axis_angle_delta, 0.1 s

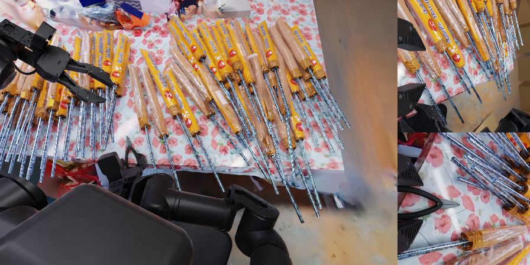R 231 239 16, 50 50 -70, 71 -71 0, 54. L 361 338 218, 15 -72 -67, -98 -21 0, 52. Camera 147 -73 753, 36 16 -92, 41 -91 0

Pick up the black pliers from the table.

right position: 0.0 0.0 0.0; gripper: 1.3
left position: 0.0 0.0 0.0; rotation: -0.58 0.35 0.73 0.1; gripper: 5.3
